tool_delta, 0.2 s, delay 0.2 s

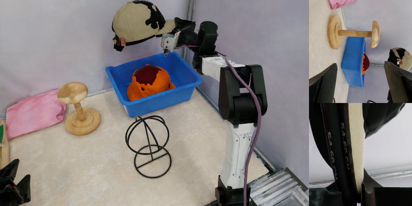R 83 352 826, -68 -19 71, 11 -98 -16, 9. L -407 574 295, -34 15 93, -6 -99 14, 69. Camera 736, 0 70 71, 100 1 0

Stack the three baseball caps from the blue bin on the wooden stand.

R518497501500495500491 L500500500500500500501
